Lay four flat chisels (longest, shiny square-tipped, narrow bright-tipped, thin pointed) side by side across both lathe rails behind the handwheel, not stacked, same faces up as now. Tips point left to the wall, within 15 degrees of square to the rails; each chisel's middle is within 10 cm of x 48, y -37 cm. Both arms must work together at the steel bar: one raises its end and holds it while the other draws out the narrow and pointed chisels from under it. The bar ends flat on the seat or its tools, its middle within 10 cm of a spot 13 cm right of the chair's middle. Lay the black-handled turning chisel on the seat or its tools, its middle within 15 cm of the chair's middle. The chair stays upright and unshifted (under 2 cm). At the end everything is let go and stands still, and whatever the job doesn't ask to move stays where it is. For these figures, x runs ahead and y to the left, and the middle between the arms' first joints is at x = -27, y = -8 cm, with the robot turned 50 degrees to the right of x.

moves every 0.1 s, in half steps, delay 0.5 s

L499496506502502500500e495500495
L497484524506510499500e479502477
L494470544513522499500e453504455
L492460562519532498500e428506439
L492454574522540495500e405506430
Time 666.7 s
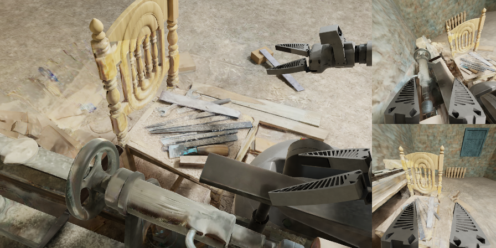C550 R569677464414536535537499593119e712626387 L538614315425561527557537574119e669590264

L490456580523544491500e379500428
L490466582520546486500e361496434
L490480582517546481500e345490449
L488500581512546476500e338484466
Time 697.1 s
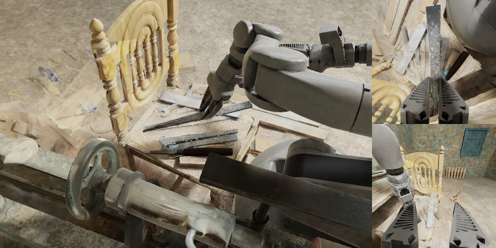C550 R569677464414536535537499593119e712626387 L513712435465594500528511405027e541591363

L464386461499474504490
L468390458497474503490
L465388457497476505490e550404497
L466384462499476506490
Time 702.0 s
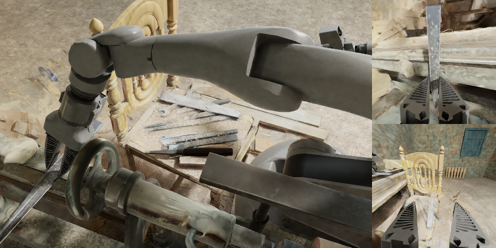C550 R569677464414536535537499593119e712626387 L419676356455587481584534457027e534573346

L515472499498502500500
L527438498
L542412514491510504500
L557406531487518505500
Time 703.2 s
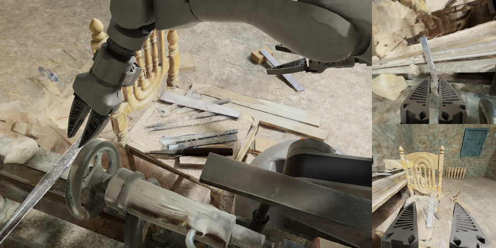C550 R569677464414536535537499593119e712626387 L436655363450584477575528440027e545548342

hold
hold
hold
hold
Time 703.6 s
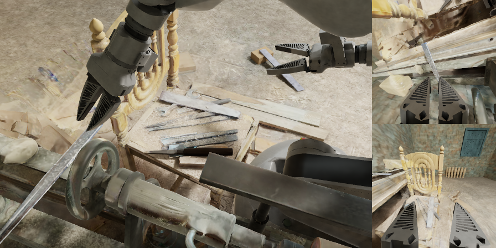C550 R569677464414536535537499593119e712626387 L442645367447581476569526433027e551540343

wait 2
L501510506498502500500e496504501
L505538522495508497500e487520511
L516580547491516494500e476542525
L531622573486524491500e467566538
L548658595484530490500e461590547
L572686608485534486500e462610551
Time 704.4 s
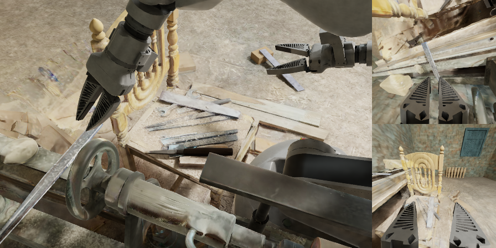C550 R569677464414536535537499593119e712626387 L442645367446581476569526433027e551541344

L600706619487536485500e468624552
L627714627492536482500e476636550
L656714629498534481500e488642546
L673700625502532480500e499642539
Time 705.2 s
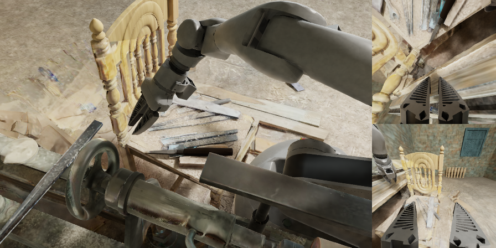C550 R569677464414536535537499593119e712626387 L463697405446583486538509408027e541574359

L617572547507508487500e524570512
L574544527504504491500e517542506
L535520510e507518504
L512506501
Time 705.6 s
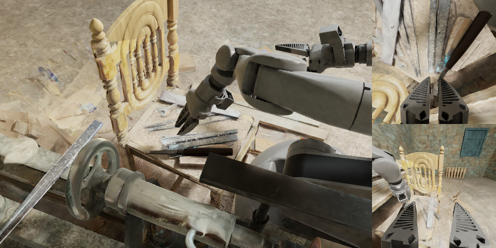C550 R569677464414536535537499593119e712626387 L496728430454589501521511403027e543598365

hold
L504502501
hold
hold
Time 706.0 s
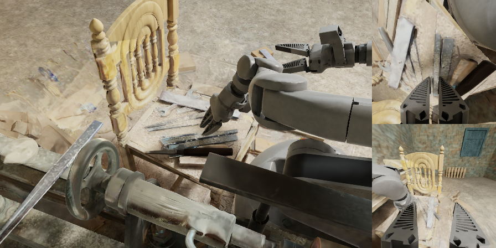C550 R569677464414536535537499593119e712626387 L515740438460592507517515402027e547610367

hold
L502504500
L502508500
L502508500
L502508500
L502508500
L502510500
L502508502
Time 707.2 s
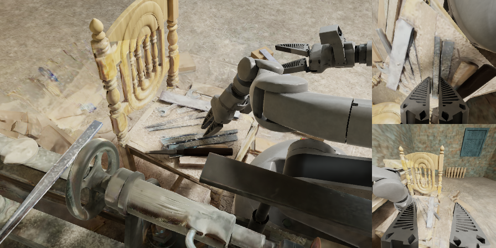C550 R569677464414536535537499593119e712626387 L516742438461592507518515403027e547612367

L502508502
L500508502
L500508502
L500500500
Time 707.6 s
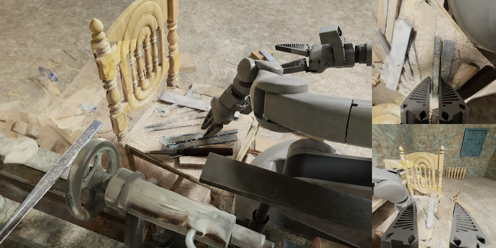C550 R569677464414536535537499593119e712626387 L516743439461592507518515403027e548612367

L500500500
hold
hold
L498500502
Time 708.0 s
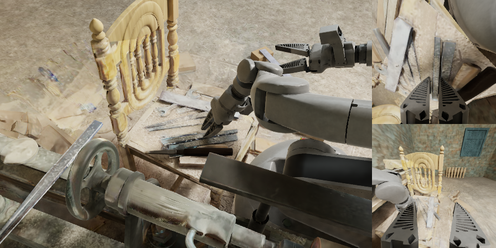C550 R569677464414536535537499593119e712626387 L516744439461592507518515403027e549613368

L497502503
L497504505
L500504508498500500500
L502504509496500499500
L504506509494500499500
L505508507494500499500
L507508506492502498500
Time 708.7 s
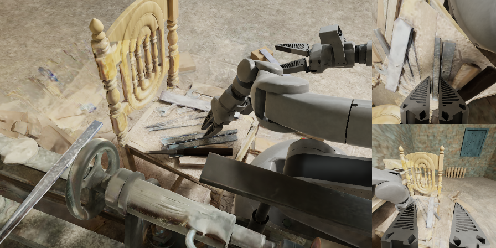C550 R569677464414536535537499593119e712626387 L516743439461592507517515403027e549613368

L500500500500500500500
L500500500500500500500
hold
hold
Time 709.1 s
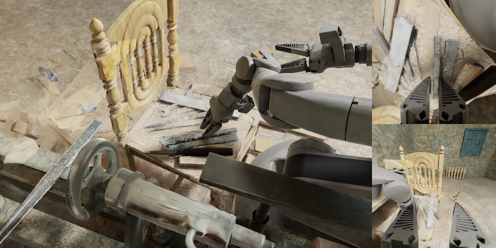C550 R569677464414536535537499593119e712626387 L515744440461592504518512402027e552613371

L504502499
L504502499
hold
hold
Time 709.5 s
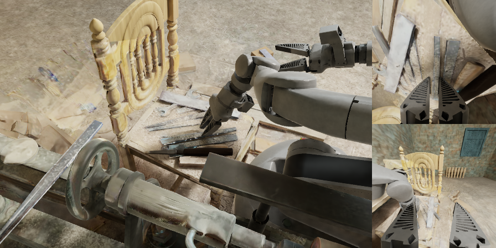C550 R569677464414536535537499593119e712626387 L515744441460592502518510402027e554614372

hold
L500500498495502497500
L501498496491502496500
L501500496495500497500
L502502500
L500504500
L500504502
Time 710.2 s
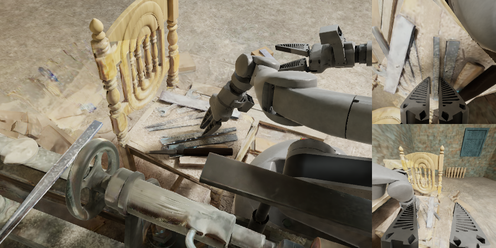C550 R569677464414536535537499593119e712626387 L515744441461592502518509402027e554614373

L499506504
L501506506
L499506506
L499506506
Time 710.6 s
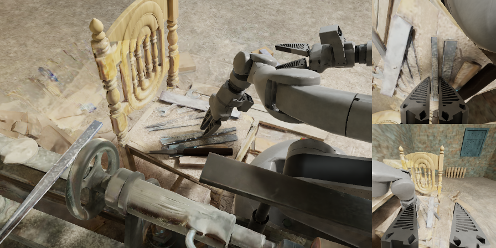C550 R569677464414536535537499593119e712626387 L515744440463593499517505402027e556614374

L499502506
L500500500
hold
hold
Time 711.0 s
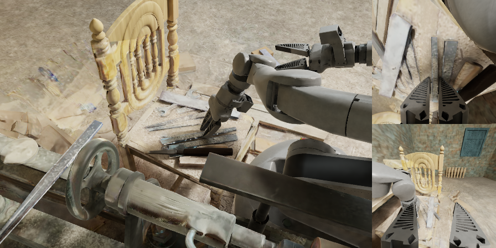C550 R569677464414536535537499593119e712626387 L515745440463593498518505402027e557614375

hold
hold
hold
hold
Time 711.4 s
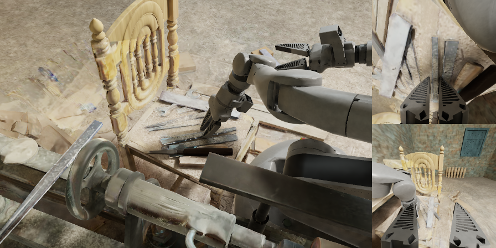C550 R569677464414536535537499593119e712626387 L515745440463593498518505402027e557615375

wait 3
L500500502500498500472
L500500502500498500472
L500500502500500500481
L500500502500500500481
L500500502500500500481
L498466500
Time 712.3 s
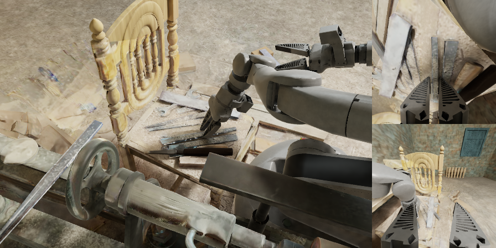C550 R569677464414536535537499593119e712626387 L515746440463593498518505402023e557615375

L497432497500498500490
L477400485499488504490
L464390469499482506490
L459388462501480506490
L458388458501478506490
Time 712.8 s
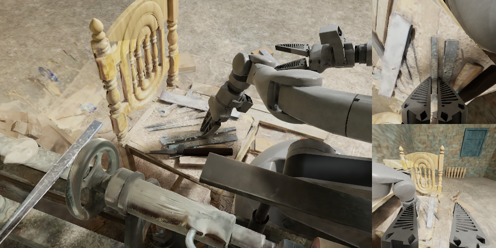C550 R569677464414536535537499593119e712626387 L516745440463593498518505402019e557613375

L458388458501478506490e483402486
L460390458501478506490e494394490
L450378466502480511490
L453382465500480508490
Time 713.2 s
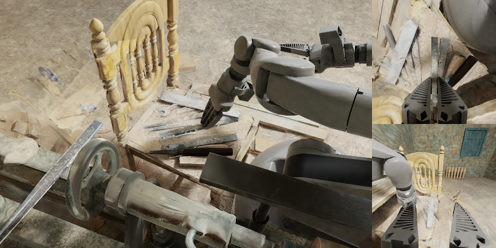C550 R569677464414536535537499593119e712626387 L515730437463593495523504403019e550604371

L460388458499478506490
L462388459501478506490e514410483
L464388461501478506490e522406484
L455378465502480511490
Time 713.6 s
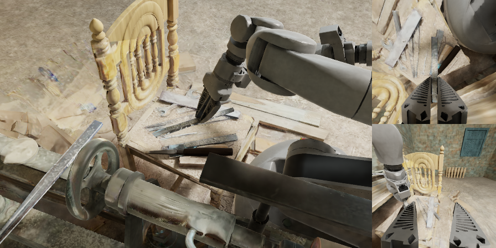C550 R569677464414536535537499593119e712626387 L510710427463592489537503407019e545587367

L462384461500480508490
L466388460501478506490
L462386461501478506490
L461382465500480508490
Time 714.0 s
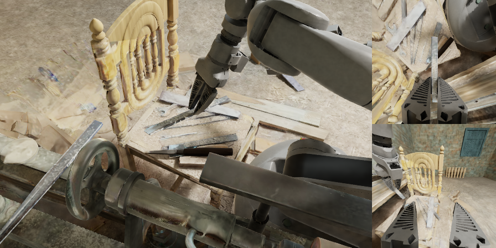C550 R569677464414536535537499593119e712626387 L505690418463591482550503413019e544571362

L466388470500482508490
L469394473500484508490
L478434487501492506490
L489468504
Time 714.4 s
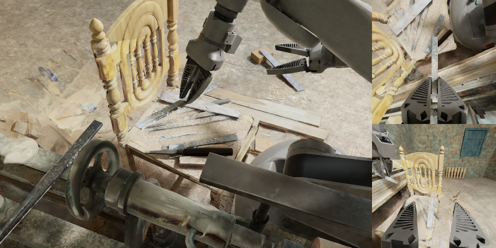C550 R569677464414536535537499593119e712626387 L498667408463590475563504422019e550554359

L499492504
L497494503
L497496503
L498496502
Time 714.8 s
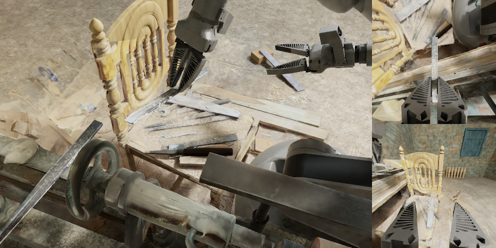C550 R569677464414536535537499593119e712626387 L492648401464588470572506431019e560542359

hold
hold
hold
hold
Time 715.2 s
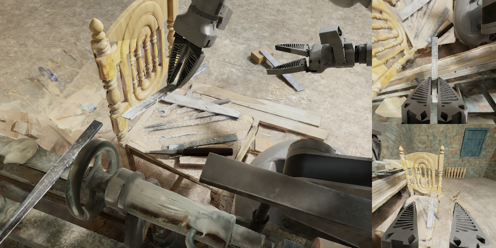C550 R569677464414536535537499593119e712626387 L492646401463588470572507431019e561541359

L480506496502498498490e491504496
L429524480508492500490e468520489
L365550451516484502490e440542476
L319574412520478502490e420564466
L298592369520474504490e411580458
L304600333515474507490e416590453
L332596319508478508490e429590453
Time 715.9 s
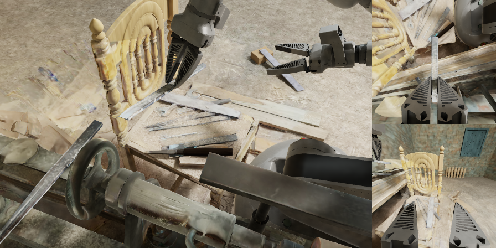C550 R569677464414536535537499593119e712626387 L488647400463588471573508432019e559543358

L376580339505482507490e446578459
L428554392503490505490e467552472
L472528453e487522487
L495508495
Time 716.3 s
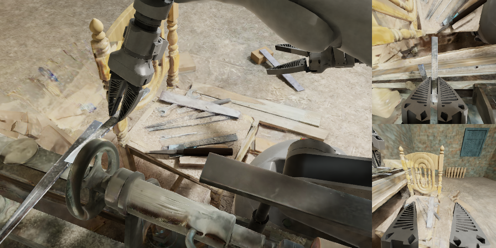C550 R569677464414536535537499593119e712626387 L450660379463590476582519446019e546554352

L499502504
hold
L499502504
L499502504
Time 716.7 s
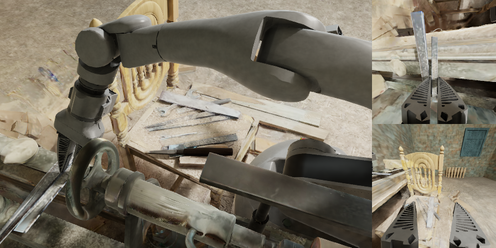C550 R569677464414536535537499593119e712626387 L428673351462589474586524455019e536567345

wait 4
L500504500
L500506500
L500508500
L500508498
L500506498
L500506498
L500506498
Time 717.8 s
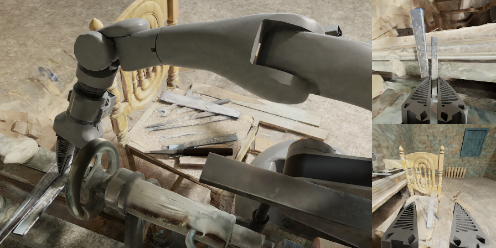C550 R569677464414536535537499593119e712626387 L428674351461589475586525455019e535568344

L500508498
L500506498
L500506498
L500506498
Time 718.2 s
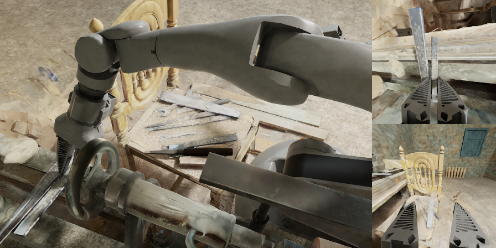C550 R569677464414536535537499593119e712626387 L428675351461589475586525455019e535568344

L502508498
L500500500
hold
L502500500
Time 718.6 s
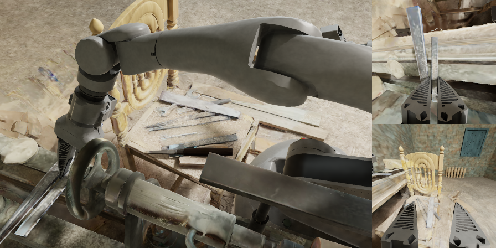C550 R569677464414536535537499593119e712626387 L428676351461589475586525455019e535569344

L504500499
L504500499
L502500498500500500514
L502500498500500500508
L502500498500500500508
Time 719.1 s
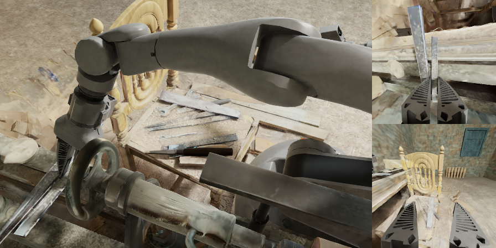C550 R569677464414536535537499593119e712626387 L427676351461589475586525455019e535569345

L502502498
hold
hold
L514468501500502500500
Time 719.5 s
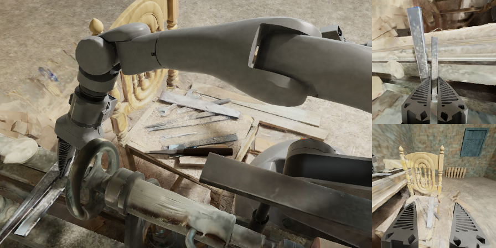C550 R569677464414536535537499593119e712626387 L428676352461589475586525455022e535569345

L526432502498506500500
L540408523495520503500
L554404543492532506500
L562404555490538506516
L562402555490538506516
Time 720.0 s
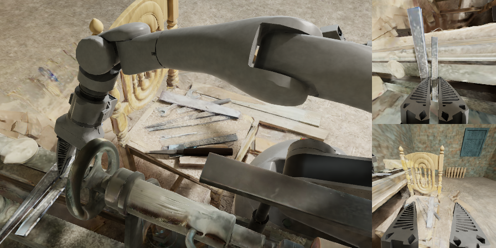C550 R569677464414536535537499593119e712626387 L428676352461589475585525454025e536566344

L556412552492534506509
L551420548493532505500
L528452531497520503500
L508480512500506502500
